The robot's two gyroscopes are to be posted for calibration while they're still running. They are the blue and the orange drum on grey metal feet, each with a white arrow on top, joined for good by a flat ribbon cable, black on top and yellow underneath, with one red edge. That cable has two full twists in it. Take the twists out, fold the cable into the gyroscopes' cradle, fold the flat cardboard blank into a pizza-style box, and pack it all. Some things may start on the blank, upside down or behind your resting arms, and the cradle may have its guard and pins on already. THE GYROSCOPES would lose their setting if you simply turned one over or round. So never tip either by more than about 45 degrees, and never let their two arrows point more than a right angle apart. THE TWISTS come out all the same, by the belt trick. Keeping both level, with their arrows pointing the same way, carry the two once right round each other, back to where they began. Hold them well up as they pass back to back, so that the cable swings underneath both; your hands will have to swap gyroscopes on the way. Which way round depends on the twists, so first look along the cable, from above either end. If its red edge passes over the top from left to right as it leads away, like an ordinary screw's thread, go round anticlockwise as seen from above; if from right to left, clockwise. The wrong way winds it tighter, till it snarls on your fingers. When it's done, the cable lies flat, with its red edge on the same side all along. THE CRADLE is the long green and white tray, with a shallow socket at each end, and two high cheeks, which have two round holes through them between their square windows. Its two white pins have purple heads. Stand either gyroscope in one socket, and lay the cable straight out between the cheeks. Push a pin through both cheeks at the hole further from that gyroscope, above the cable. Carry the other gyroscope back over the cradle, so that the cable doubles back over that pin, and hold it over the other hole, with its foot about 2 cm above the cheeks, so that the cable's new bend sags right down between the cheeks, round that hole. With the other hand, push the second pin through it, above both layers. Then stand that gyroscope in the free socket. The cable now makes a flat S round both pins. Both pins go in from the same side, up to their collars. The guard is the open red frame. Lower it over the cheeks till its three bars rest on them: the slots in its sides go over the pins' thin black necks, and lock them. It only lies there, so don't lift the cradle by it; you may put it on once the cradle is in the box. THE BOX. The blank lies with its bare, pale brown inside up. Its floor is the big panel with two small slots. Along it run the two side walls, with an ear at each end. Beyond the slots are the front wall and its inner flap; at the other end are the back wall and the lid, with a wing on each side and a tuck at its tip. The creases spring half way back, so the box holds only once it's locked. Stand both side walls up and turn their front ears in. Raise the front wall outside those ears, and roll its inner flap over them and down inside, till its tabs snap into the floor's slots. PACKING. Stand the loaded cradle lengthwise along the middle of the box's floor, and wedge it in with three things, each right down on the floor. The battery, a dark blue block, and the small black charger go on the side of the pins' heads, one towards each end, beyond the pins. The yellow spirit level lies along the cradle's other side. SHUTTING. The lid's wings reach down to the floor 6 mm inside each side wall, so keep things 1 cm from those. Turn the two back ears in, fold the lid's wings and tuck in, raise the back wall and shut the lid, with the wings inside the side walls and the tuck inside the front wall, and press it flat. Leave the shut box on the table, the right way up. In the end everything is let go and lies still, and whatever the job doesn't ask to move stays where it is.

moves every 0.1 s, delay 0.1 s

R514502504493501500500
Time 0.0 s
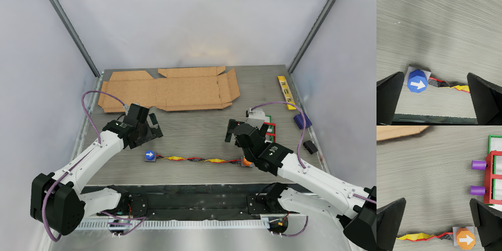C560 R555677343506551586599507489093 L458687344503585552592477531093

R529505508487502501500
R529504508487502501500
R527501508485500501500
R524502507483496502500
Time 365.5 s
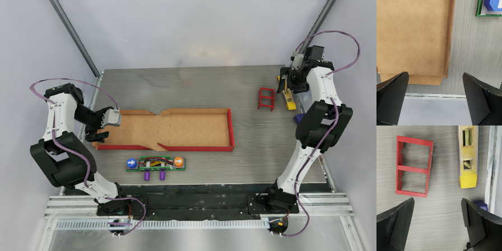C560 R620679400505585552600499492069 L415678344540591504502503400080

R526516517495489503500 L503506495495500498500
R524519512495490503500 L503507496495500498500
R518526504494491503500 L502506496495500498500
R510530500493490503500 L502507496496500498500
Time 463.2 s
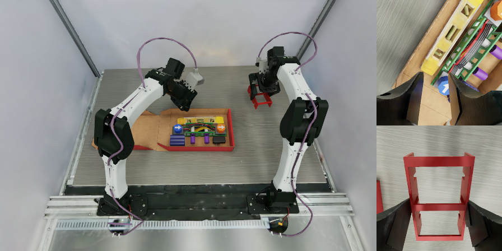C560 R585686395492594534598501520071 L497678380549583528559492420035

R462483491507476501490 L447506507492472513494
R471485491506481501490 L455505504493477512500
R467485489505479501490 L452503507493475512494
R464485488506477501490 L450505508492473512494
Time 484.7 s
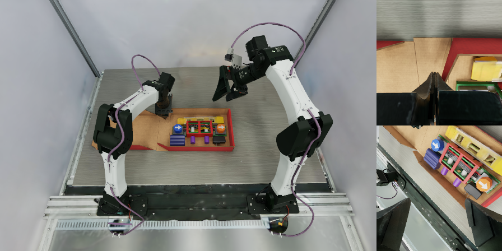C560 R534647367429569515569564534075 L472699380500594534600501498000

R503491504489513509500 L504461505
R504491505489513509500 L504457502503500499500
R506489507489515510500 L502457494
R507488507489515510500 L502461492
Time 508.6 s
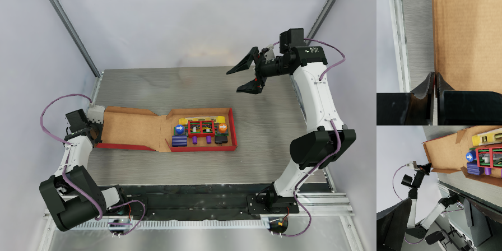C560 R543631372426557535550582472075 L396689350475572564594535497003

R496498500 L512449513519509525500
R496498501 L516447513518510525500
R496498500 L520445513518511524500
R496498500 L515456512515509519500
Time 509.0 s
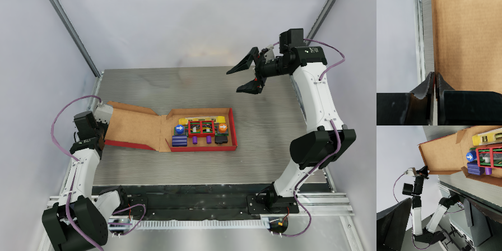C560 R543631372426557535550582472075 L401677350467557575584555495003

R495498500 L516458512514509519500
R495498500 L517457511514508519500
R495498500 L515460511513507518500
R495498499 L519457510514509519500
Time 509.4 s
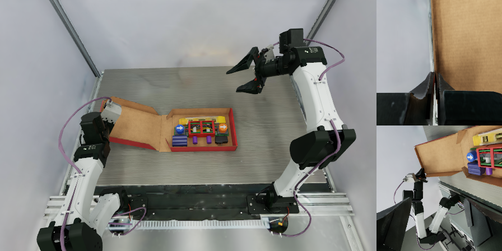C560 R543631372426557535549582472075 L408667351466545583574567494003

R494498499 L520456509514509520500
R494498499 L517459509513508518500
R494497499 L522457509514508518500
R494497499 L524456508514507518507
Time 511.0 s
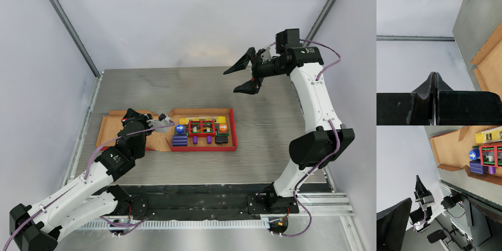C560 R540631372425557534549582471075 L450646353495519598515597482000

R494497501503500498500 L515445498517493506500
R493496501503500498500 L517449498516492506500
R492496502503500498500 L517450498516491505500
R492496502503501498500 L515452498515491503500
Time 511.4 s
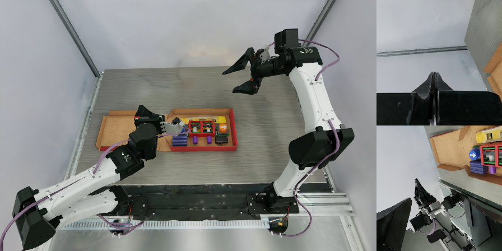C560 R539631371425557534550582471075 L463641353501514599498599486000

R491495502503501498500 L517453498514492503500
R491495503503501498500 L518453498513492503500
R492495503503501498500 L516454498513492502500
R490494503503501497500 L519459498511492502500
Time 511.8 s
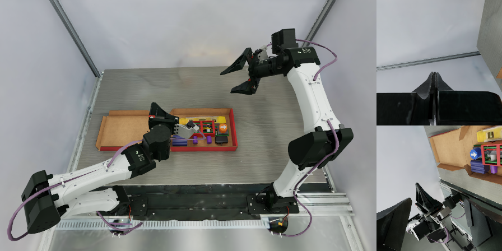C560 R537631371425558533550581470075 L477638353506510599482598491000

R489493504503501497500 L519463498511492502500
R489493504504500497500 L516465499510491501500
R486494504502500497500 L518470499510492501500
R484498505501501497500 L519473499509491500500
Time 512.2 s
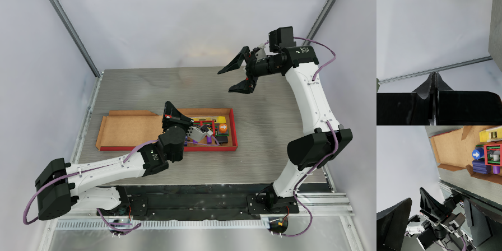C560 R534629371426558534551582473075 L488638353509509599470595494000

R484499505500501497500 L517473499509491499500
R476498504499501496500 L520476499508492499500
R471495505499502495500 L517476500508491498500
R468494505499502494500 L516476500507491497500
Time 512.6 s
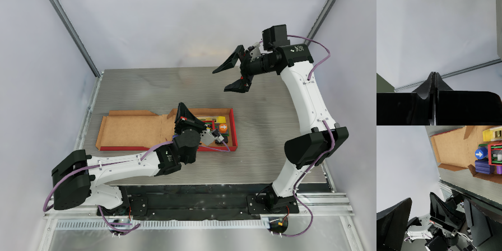C560 R528628372426559533552581473075 L500640352512509599459591496000

R477499503498502495500 L506474501507490495500
R483501503498503495500 L501474501507490494500
R487503503497504495500 L498474501507490493500
R486501503498503495500 L500474501507490493500
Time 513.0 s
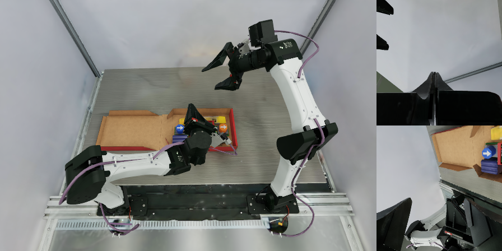C560 R521626372428561533555579472075 L507641352513510599454589498000

R485500502499502496500 L500476500507491493500
R487501501499502496500 L497475501507490492500
R490502502499502496500 L495474501506490492500
R490501502499502496500 L494473502506490491500
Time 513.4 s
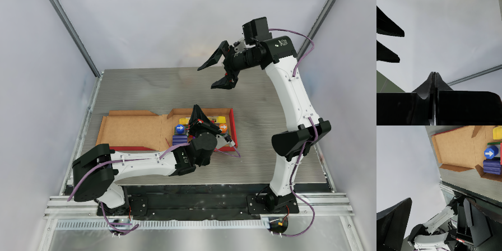C560 R517625372429563532556578471075 L511643352514510598450587499000

R490502502499502496500 L494473502506490491500
R490503501499502497500 L494476501506490493500
R492504500499502497500 L492477502506490493500
R495503501500501497500 L490476501506489492500
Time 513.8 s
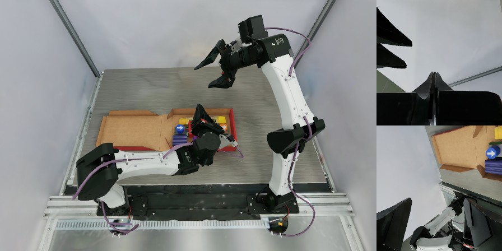C560 R515625372430564532557577470075 L514643352515510598449586499000

R497502502 L487473502506489490500
R497502503 L486472502506489489500
R497503502 L485472502506489489500
R497503501 L485473502506489489500
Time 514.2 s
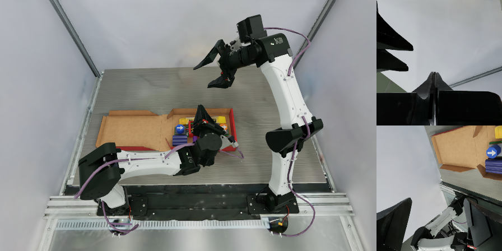C560 R515625372430564532557577470075 L514643352515510598448585499000

R497503501 L485473502506489489500
R497502501 L485473502506489489500
R497502501 L485473502506489489500
R497502501 L485473502506489489500
R497502501 L486475501506490490500
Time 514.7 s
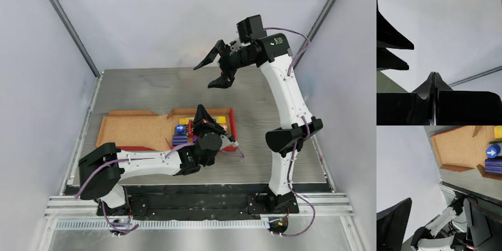C560 R515625372430564532557576470075 L514641352513508599450587500000

R497502501 L487482501504492492500
R497502501 L489490501503494494500
R497502501 L491494501502495496500
R497502501 L492494501502496496500
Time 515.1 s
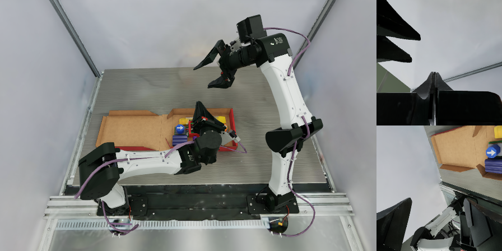C560 R515625372430564532557576470075 L513637352510505599453588500000

R497503501 L492494501502496496500
R497502501 L493495501502496496500
R498502502 L493495501502496496500
R498502502 L493495501501496496500
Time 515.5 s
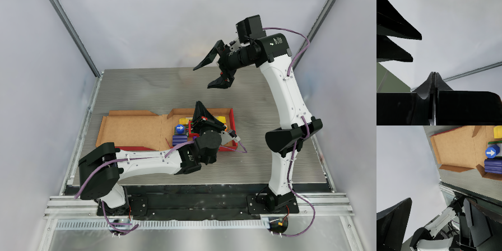C560 R515625372431565532557576470075 L512637352509505599453588500000

R498501502 L493496501501496496500
R498501502 L493496501501496496500
R498501502 L493497501501496496500
R498502501 L493497501501497496500
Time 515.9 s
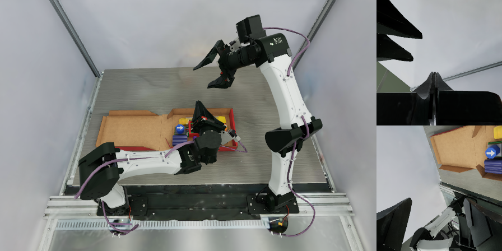C560 R515625372431565532557576470075 L512637352509505599453588500000

R498502501 L493497501501497496500
R498502501 L494497501501497496500
R499502501 L494497501501497496500
R499501501 L494497501501497496500
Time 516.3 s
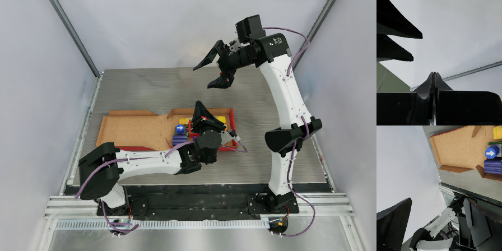C560 R514625372431565532558576470075 L512637352509505599453588500000

R499501501 L494497501501497496500
R499501501 L480503498493496494490
R499501501 L467510496486495491500
R499501501 L455515493479495490500
R499501501 L448514491476496488500
R499501501 L446519491473496488500
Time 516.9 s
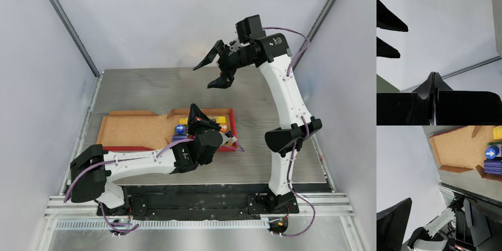C560 R514625372432565533558576470075 L504639350507518598461591486000

L447529490471497490500
R498508504507496500494 L449536488469497492500
R497515506513491500494 L450537486469498493500
R497520508520486500493 L450534486469498492500
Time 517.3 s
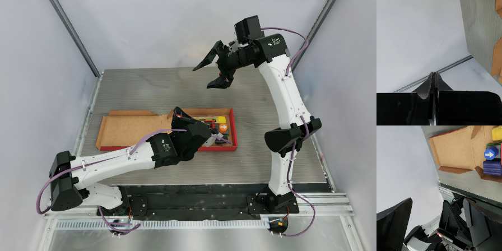C560 R514631373433567530560574469070 L490645349507541591470588462000

R496508509528483502500 L451530485469498490500
R495496509534481504500 L453529484469498489514
R495491508535479506500 L456529483470499489506
R495493508535479506500 L459532482470500489507
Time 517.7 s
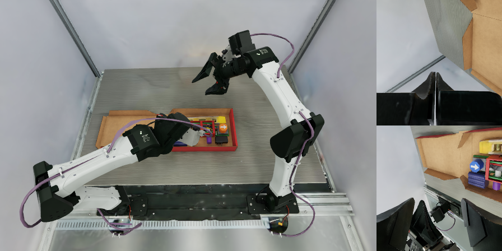C560 R513642375430564531565576490067 L474652347508563577480577439009

R495496509534478505500 L462534482470501489500
R495500508534478504494 L465537482469502490507
R496500508534479504494 L467540481469503490506
R498493505527484504500 L481532482476505493505
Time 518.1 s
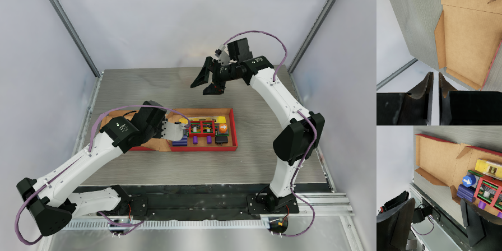C560 R511649378424557531563575519062 L460659346511580559493560420010

R499491505527484505500 L484533482477506492509
R500489506529483505500 L483535482476507491509
R501491504524486504500 L485531484479506493506
R502496504524485504500 L482537484477505493511
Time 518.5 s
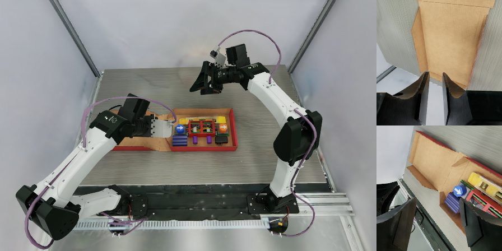C560 R509653380419551530559570540061 L451665345517588545499546411019

R501497506526484504500 L486542482475507492510
R502497504522486504500 L489538483478506492507
R502501505522485503494 L484541483477505492511
R501504506524484503494 L486542481476506490511
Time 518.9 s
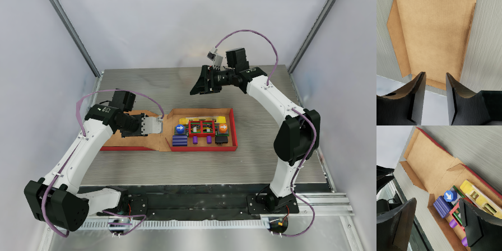C560 R509655381415545529553563557060 L446673344521593530500530405032

R502505506520486503500 L491536481478506491508
R502513506520486502500 L486538481476504490512
R501516508521485502500 L487537480476505489511
R502515506518487502500 L491530481479504489508
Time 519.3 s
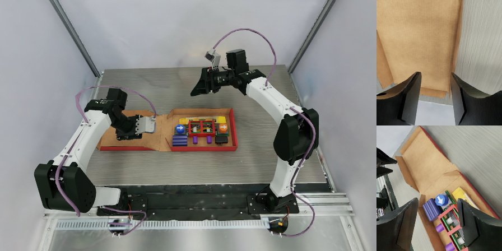C560 R508657383412540526545552573056 L439684343527596511501511401049

R501518507520485501500 L496518483486503491500
R501519507522484501500 L507504486493505492500
R501521508525482502494 L511497487496504493500
R501524508526480502494 L510497488496503494500
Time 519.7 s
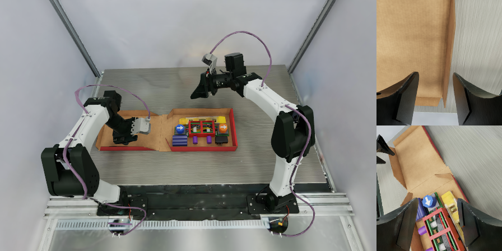C560 R507663385409537521535539585054 L436689342530595502501502400050

R502523508525481502494 L509497488496502495500
R502520507523482502500 L508498488496502495500
R502514505521484502500 L508498489497502495500
R502506502516488503500 L508498488497502495500
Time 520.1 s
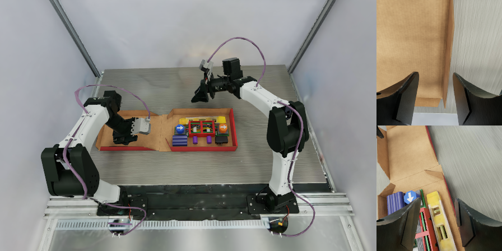C560 R506671387407535514522522595049 L436689342530595502501502400050

R502502502514490503500 L508498489496502495500
R503500503513491503500 L508498488496502495500
R503503503512490503500 L508498488496502495500
R503505504512490503500 L508498488496502495500
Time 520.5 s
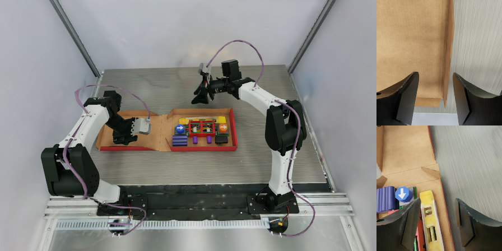C560 R506673388406534510515512598049 L436689342530595502501502400050

R503505504511491503500 L508498488496502495500
R504501503510492503500 L508498488496501495500
R504496502508494503500 L507498490497501495500
R504494501506495503500 L505498493498501497500
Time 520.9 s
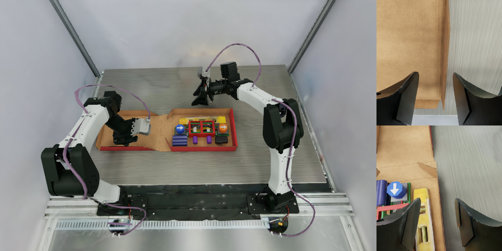C560 R506677389406533508510505599049 L437689340532595500500500400050

R504493500504496503500 L504498495
R504493500502497503500 L503498495
R504494500501497503500 L503498496
R504494499501497503500 L503498496
